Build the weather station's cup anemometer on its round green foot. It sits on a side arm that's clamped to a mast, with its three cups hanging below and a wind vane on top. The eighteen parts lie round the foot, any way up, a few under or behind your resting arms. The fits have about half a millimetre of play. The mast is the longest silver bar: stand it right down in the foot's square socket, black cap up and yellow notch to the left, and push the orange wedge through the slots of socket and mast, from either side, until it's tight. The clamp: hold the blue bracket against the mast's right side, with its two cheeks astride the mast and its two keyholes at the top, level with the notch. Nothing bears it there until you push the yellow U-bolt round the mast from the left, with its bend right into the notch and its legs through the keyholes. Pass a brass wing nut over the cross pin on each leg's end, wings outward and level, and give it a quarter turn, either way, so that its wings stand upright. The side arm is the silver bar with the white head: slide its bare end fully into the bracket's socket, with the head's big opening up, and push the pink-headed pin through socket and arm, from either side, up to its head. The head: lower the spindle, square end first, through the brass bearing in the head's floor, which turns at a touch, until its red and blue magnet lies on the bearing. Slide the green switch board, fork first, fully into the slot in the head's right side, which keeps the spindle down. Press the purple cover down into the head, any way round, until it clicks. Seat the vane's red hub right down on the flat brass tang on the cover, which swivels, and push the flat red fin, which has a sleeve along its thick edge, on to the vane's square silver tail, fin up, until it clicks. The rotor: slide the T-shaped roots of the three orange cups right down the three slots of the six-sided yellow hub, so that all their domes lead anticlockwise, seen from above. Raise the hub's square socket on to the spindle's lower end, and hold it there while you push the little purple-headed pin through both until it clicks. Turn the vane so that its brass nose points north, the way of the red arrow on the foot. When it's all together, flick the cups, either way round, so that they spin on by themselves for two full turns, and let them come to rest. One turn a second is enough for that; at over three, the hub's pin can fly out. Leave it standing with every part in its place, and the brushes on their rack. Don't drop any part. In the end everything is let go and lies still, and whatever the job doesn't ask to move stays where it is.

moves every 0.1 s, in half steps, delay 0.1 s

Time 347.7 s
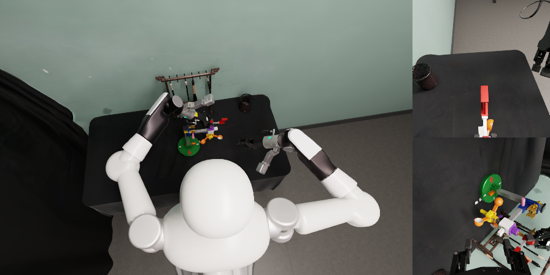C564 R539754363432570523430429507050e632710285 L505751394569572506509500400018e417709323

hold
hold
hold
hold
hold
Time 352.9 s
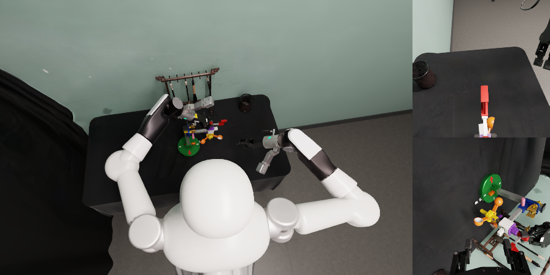C564 R539754363432570523430429507050e632710285 L504756394569572506508501400018e416709323

L498502500500474500490
L498502496500472500490
L498502496502470500490
L498502496502468500490
L498502496500468500490
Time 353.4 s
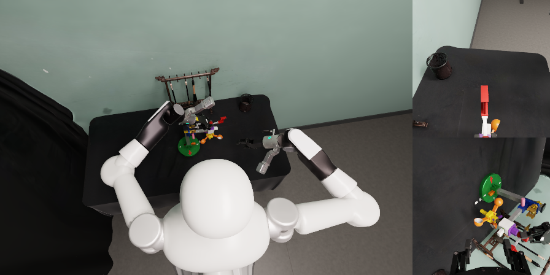C564 R539754363432570523430429507050e632710285 L504756395565572524532502405018e411713319

L498502496500470500490e489522487
L498502496500470500490e493524489
L498502496500470502490
L500502496500470500490
L500502496500470500490
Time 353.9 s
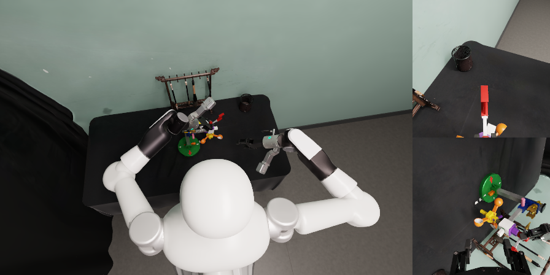C564 R539754363432570523430429507050e632710285 L503755395555572542558503419018e410721316

L500502496500470500490e514532497
L500502496500470500490e512520499
L498502496502470502490
L500502496502470502490
L502502496500470500490e516500507
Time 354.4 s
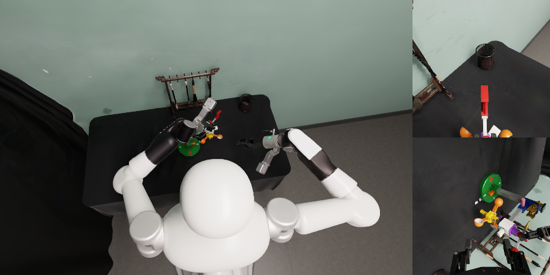C564 R539754363432570523430429507050e632710285 L503755396541571557579503439018e415731316

L500502496500470500490e507480513
L498502496502472504490
L500502496502472502490
L500502496500470502490e523484518
L500502496500470502490e523472522
